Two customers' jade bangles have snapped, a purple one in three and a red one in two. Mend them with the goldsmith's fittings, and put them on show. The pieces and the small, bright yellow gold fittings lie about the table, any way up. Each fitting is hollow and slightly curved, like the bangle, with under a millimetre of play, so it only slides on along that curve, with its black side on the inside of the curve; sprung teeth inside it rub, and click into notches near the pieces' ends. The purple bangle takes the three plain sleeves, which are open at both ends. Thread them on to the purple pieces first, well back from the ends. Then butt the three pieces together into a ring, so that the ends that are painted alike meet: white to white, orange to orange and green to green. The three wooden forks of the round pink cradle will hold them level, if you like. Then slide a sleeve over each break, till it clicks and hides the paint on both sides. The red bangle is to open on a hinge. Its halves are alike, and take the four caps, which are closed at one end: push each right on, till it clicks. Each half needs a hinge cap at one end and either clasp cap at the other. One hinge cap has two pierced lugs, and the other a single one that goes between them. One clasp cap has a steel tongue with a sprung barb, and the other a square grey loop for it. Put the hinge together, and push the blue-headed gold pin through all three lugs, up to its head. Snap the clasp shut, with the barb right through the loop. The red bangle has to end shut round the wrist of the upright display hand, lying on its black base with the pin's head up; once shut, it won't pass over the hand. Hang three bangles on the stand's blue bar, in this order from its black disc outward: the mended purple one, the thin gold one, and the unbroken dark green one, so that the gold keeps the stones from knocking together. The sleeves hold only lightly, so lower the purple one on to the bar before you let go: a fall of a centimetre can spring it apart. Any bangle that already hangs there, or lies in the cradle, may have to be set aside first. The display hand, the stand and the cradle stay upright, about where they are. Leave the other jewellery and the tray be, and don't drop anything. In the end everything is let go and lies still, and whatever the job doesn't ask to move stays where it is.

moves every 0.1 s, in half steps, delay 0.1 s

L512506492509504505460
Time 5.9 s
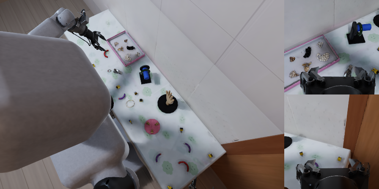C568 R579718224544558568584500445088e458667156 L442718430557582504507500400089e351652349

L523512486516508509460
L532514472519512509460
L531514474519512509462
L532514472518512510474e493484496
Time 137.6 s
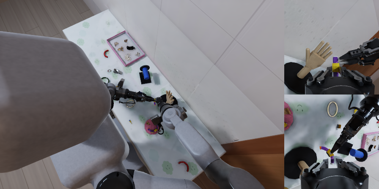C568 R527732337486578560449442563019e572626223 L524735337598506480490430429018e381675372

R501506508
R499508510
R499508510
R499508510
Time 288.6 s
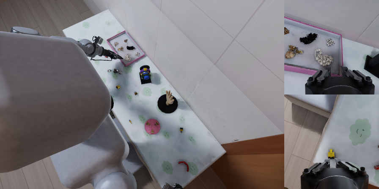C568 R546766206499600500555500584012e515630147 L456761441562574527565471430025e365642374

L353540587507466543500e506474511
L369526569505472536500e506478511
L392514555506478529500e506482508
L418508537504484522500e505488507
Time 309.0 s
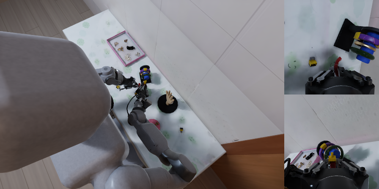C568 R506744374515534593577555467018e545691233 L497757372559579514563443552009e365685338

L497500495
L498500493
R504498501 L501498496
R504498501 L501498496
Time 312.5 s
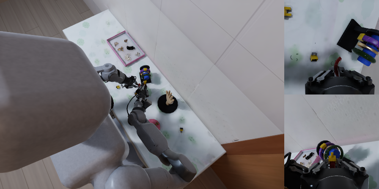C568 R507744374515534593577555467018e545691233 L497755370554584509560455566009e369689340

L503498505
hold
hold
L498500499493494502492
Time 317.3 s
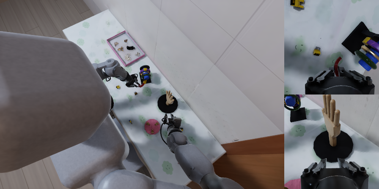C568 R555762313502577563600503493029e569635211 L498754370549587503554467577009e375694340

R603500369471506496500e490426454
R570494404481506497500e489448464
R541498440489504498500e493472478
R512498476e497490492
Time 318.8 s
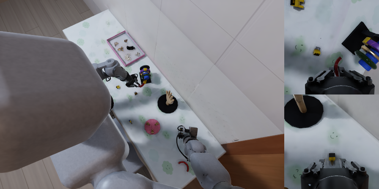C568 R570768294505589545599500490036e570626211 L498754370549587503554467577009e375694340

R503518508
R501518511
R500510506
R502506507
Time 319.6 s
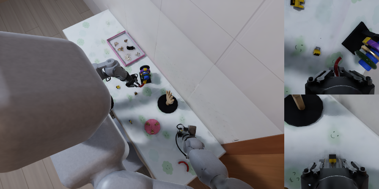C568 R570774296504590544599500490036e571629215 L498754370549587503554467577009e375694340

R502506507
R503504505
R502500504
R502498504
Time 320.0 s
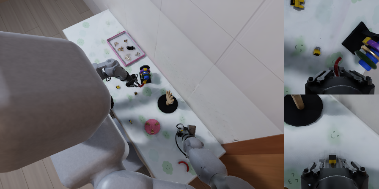C568 R570775296505590544599500490036e571630216 L498754370549587503554467577009e375694340

R500498506
R499498504
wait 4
R502498501500500500464
R502500501500500500464
R502500501500500500476
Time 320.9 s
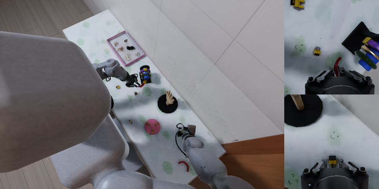C568 R570775297505590544599500490018e571630216 L498754370549587503554467577009e375694340

R502500501500500500483
R500500500500500500483
R500500500499500502483
R499470502 L502500489501510498492
R499440502500498500490 L501498477504520495492
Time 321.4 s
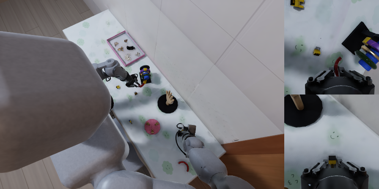C568 R570773297504590543599501490018e571629215 L498754369549587502556466576009e375693341

R500442503 L500498479504518498492
R482460503505488494490 L500498476504520498492
R468466507508476488490 L505496470507526495492e492492503
R461476508509472487490 L502496467507526495492e490490502
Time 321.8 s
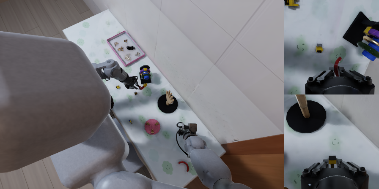C568 R568763298504588547600496499018e570623212 L499753364551586497567462564009e373691342

R464484511510472488490 L502496464505528497492
R464490505509472489490 L502496467505528497492
R465488507509472489490 L502496467507528495492
R467488508510474488490 L503494466505528494492
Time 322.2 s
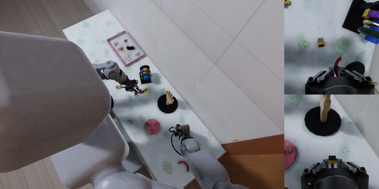C568 R560760301501584554597486519018e570621212 L499752357553584490577457547009e372688345

R465490510509474487490 L502496464505528497492
R464490508508472488490 L502496467505528497492
R464488511509472489490 L505494467507528495492
R467488508510472488490 L506496468507528495492
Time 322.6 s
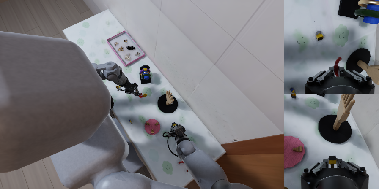C568 R553758303497580560590475537018e570620213 L499752349552584482584454529009e371685349

R465490507509472487490 L506494466505528494492
R467490508509472487490 L503494469505528494492
R464488511510472488490 L503496469507528495492
R467490508509474489490 L506494468507528495492
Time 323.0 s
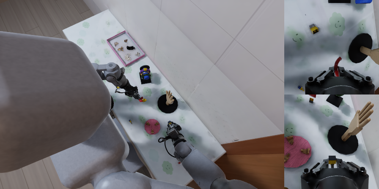C568 R546755306492576565577463552018e571620216 L500751342550583475586450509009e372684353

R467490508508472488490 L506492466507528495492
R468488509509472487490 L505494467507528495492
R467488511510472488490 L503494466507528495492
R465490510510472488490 L505496467507528495492
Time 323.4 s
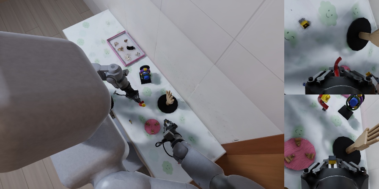C568 R539753308484572568561453564018e571619219 L500750335547582469584447488009e375684357

R467490508510472488490 L505494467504528495492
R465490507508472488490 L505494467504528495492
R467490508509474487490 L505496470507528495492
R468488512510474488490 L503498469507528495492e527494534
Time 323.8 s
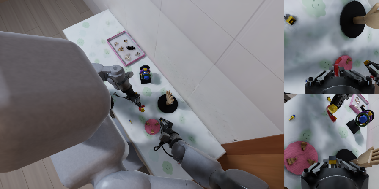C568 R532751311477568569542443570018e571618224 L501749328543582462578446469009e379684361

R467490508509472489490 L505496467507528495492e530490539
R467490508509472487490 L503496469507528495492
R471490509509472487490 L506494466505528497492
R480494504507484492490 L504496480503516497492e525490529
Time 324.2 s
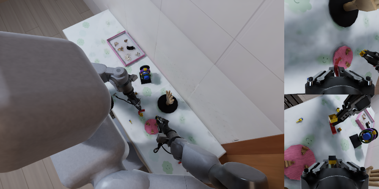C568 R524748313468566568521435573018e572618228 L501748321536583458569446452009e384683367

R486494504505488494490 L510496482503514497492e524482537
R480496504504486493490 L503500484504518498492
R479494506504486493490 L507496482503516497492
R489496504504492495490 L505500491501508498492
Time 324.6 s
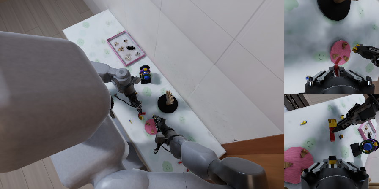C568 R521748314465565567512432572018e571617232 L502747317533583455562445444009e389682372

R492498503 L510500495e519484527
R490500502500498500490 L511500496e522480532
R486500504 L510500501503502500492
R489500504501498498490 L510500498
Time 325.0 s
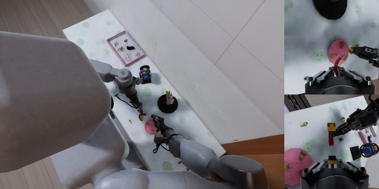C568 R519747314465565567510431572018e571617233 L503747316533583455561445442009e392681375

R487502502 L511500496
R487500502500496500490 L511500496500502500492e520488520
R489498504 L510500498e520482525
R496500502 L506500505
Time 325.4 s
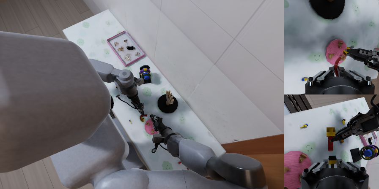C568 R517748315464565567508431572018e571618234 L505747315532583455560445442009e395680377

hold
hold
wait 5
L507498498
L513496498500498500492
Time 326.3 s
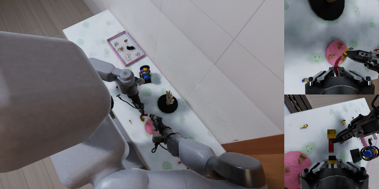C568 R517748315464565567508431572018e571618235 L506747315532583455560445442009e396679378

L514494496
L508496497e511490512
L507498498e510486516
L504500501
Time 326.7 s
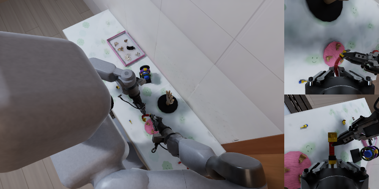C568 R517748315464565567508431572018e571618235 L508746314533583455560445442009e399680379

L504500498
L505500497
L505498497
L505498497e508490512
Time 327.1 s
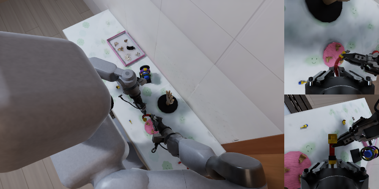C568 R517748315464565567508431572018e571618235 L509746314533583455560445442009e400679380

L507500498e509488513
L507498498
L504498498
hold
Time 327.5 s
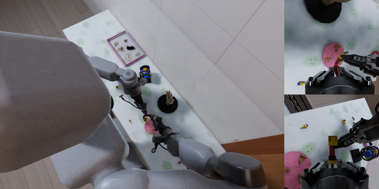C568 R517748315464565567508431572018e571618235 L510746314533583455560445442009e401678381

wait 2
L504500498498504493492
L508502499498510487492
L507502501497514485492
L507502501497516485492e495476515
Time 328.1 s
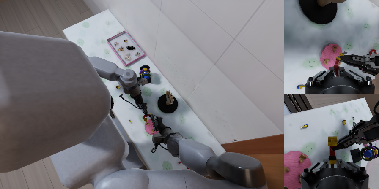C568 R517748315464565567508431572018e571618235 L511746314536580452552440439009e401677382

L504500501499508492492e501480514
hold
hold
hold
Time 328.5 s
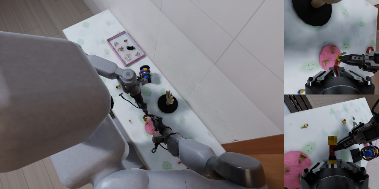C568 R517748315464565567508431572018e571618235 L511746314537579451548438437009e400675383

L503498500499508492492
L504500501497514485492
L506502500495514485492
L507500501496512486492e507472519
L506500500498506493492e509474521
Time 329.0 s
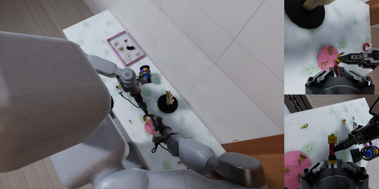C568 R517748315464565567508431572018e571618235 L512747314540574446534433434009e399673384

hold
L503498500
L503498500
L503498500
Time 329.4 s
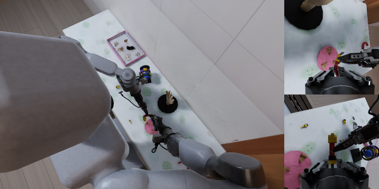C568 R517748315464565567508431572018e571618235 L512747315540574445533433433009e400670386

L503498500
L503498500
L503498500
R499498502502500501514 L503498500
R499498502502500501512 L503498500
R502500501501500498510
R508502499
R507502501
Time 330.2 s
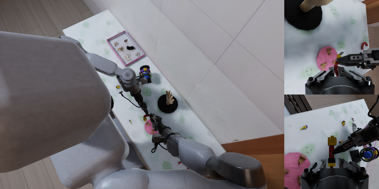C568 R515747315463564567508431571029e571618234 L513746314540573445533433434009e400670386

R508504499
R510504501
R514496493
R517488483
R521484479
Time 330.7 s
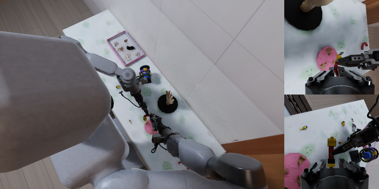C568 R516746314463564567508430571029e571616233 L513746314540573445533433434009e400670386

R521486479 Le513476519
R521486479 Le516470522
R520486477 L496502502
R515492486 L492510512506502500492
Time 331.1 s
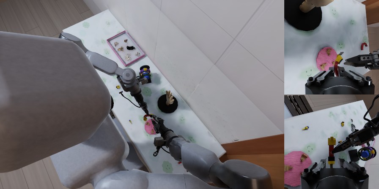C568 R518742310463564567508430571029e571613229 L513746314540573445533433434009e402667388

R511500494 L489518525511502499492
R510504498 L488524532514502499492e504474514
R510504498 L488524529514504499492e507472517
R508502499 L491522532514504499492
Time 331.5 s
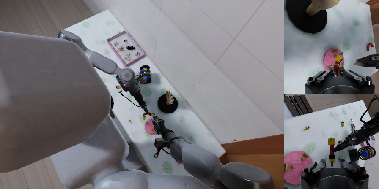C568 R519742309463564567508430571029e571611228 L511750320540578451530438427009e402664390

R508502499 L497524531514504499492
R507504498 L501524533516504500492
R507504498 L504522532516504500492e519490511
R507504498 L509520529516504500492e526488512
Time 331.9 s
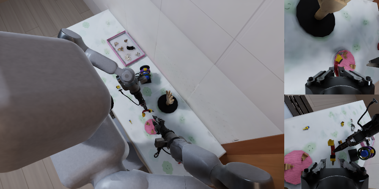C568 R519741309463564567508430571029e571611228 L512755326540582459528446420009e404663391

R507504498 L514520530517506499492
R507504498 L518518529515506497492
R506502500 L518518529514504499492
L520518528516504500492e533494510
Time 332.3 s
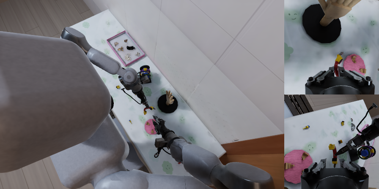C568 R519742309464565567508430571029e571611228 L515758333539586467525455414009e409662393

L522516527514506499492e539490513
L523514528514506499492
L523516528514504499492
L525512527514504499492
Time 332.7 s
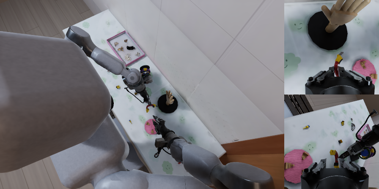C568 R519742309464565567508430571029e571611228 L520761338539589474521464409009e415662394

L525512527514504499492e535490509
L526510528513502498492e536484510
L525510529513504498492
L523510531514502496492
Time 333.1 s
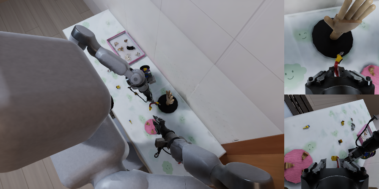C568 R520742309464565567508430571029e571611228 L526763343540590481519472406009e421661395

L525510529514502496492
L525508527513502498492e532488506
L525506529513502498492e533484508
L525504532514502496492
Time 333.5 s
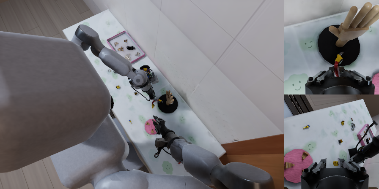C568 R520742309464565567508430571029e571611228 L531764349542590489517480403009e426661395

L524506534515500495492
L523504531515500495492
L522504530512500495492e521490503
L523502531514498493492e523488504
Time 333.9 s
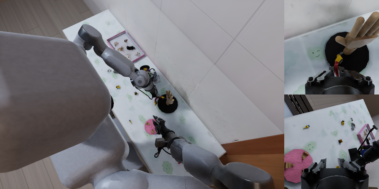C568 R520742309464565567508430571029e571611228 L536765355546589498517489402009e430660396

L521502534515500495492
L511502518508500497492
L513506509507498498492
L517508504508500497492
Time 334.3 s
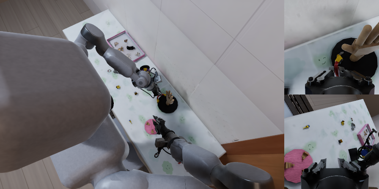C568 R520742309464565567508430571029e571611228 L540765359548587505518496402009e433660396

L516510500505500497492
L508512499
L507510495e518498500
L505508494e517496499
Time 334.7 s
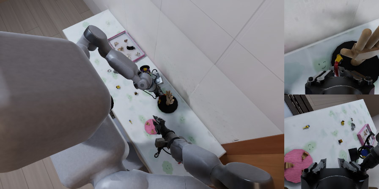C568 R520742309464565567508430571029e571611228 L543767358550587507518498402009e436661395

L505506497
L505506497
L504506495
L501506496
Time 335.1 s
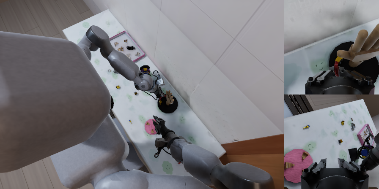C568 R520742309464565567508430571029e571611228 L544767357550586507517498402009e439661394

L500506497
L498504499
L497504500
L497502500
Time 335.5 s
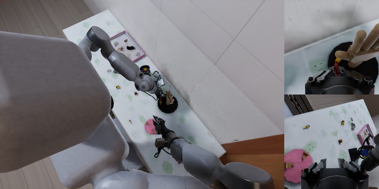C568 R520742309464565567508430571029e571611228 L544768357549587507518498402009e440662394

L497502500
L496502502
L497502500
L497502500
L497502500
L497502500
L497502500
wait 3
L505502494
L510504488
L512504486501500498492
L509504492
L507502495
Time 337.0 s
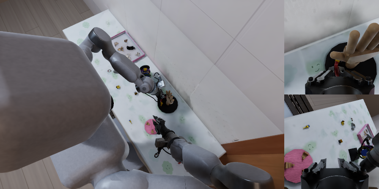C568 R520742309464565567508430571029e571611228 L546769354550586508517499402009e441663393

L505504497
L505506497
L507508495
L507508495501498498492
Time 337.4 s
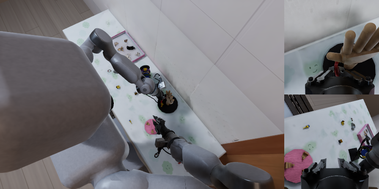C568 R520742309464565567508430571029e571611228 L547770353550586508517499402009e442664393

L504504498
hold
hold
hold
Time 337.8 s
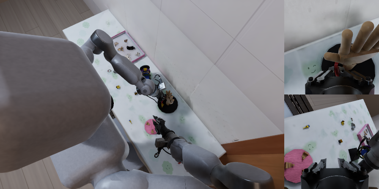C568 R520742309464565567508430571029e571611228 L548770353550586509518499402009e443665392

hold
L502502501
L502504501
L501504498
L500504497
L500504497
L498506499
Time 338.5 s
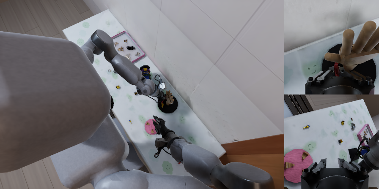C568 R520742309464565567508430571029e571611228 L548771353551586509518499402009e443665392

L500506497
L498506496
L500500500
L500500500
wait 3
L500500500500500500514
L500500500500500500508
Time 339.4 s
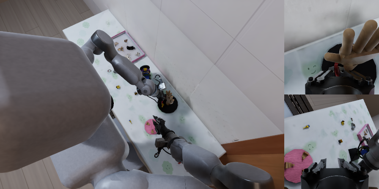C568 R520742309464565567508430571029e571611228 L548771353551586509518499402010e444666392

L500500500500500500506
hold
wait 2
R508504488496504502500 L484474497
R518506476493506505500 L469450497
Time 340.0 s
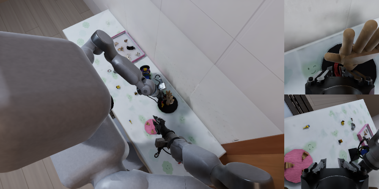C568 R520742309464565567509431572029e570611227 L547770353550586509519500402017e442665392

R513504482496504505500 L478458494
R517506483496504502500 L480476496503512500500
R518508476495504503500 L470486501506522502500
R523508470492506503500 L461492508507526504500
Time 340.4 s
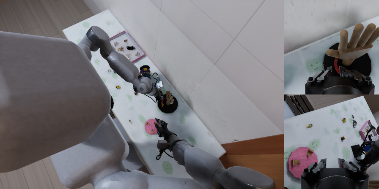C568 R524743304464567565513434574029e570610224 L541764353550586507511502401017e437660395

R525508471492506503500 L461496508507530504500
R524508473493506505500 L460498510507530504500
R524510473492506503500 L460498510507528504500
R525508471492506503500 L461498508507530504500e485452514
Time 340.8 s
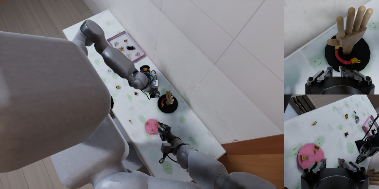C568 R528745298465570563518439577029e570608221 L534763355549587501489507401017e432653398

R524506473493506505500 L461498508507530504500e491450513
R525510471492508503500 L460496513509530505500
R525510471492508503500 L458498511509530505500
R522508471493506505500 L460498510507528504500
